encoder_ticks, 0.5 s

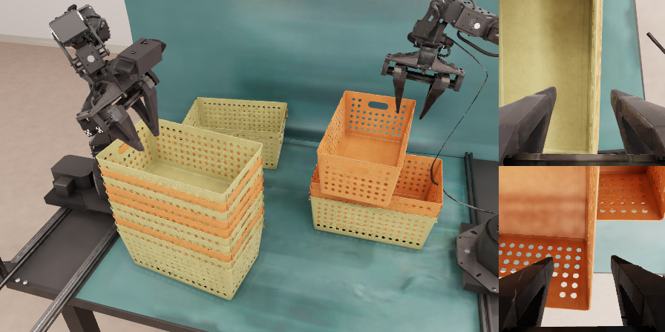R joints -31 -17 6 16 101 65, 91 -217 321, -23 11 -97, -6 -99 -10, 40. L joints -56 -8 -13 23 97 -41, -228 209 386, 3 -44 -90, -99 13 -10, 38. Camera -789 -166 807, 75 26 -60, 30 -95 -4
1692,1858,2117,2225,3195,2783,40,1416,1956,1900,2309,3155,1583,38

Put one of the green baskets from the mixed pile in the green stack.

1696,1844,2233,2221,3097,2761,30,1416,1956,1900,2309,3155,1583,38
